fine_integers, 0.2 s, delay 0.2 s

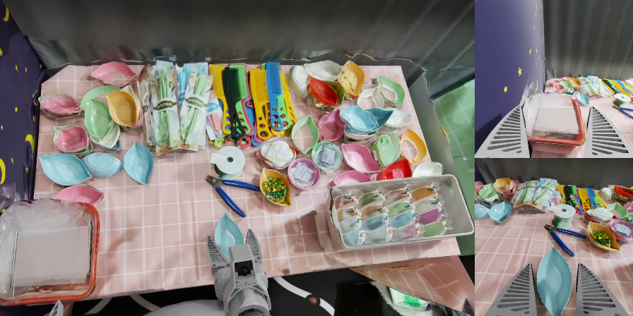R 464 -97 49, 71 1 -70, 5 -100 3, 82. L 348 270 252, 92 0 -38, 0 -100 1, 119. Camera 314 -5 941, 36 -14 -92, -12 -99 10
46436,-9682,4942,28862,851,12085,8232,34812,26962,25224,26094,97,17409,11897

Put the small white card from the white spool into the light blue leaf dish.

52396,-8607,8449,23549,7995,12556,8386,34812,26962,25224,26094,97,17409,11897
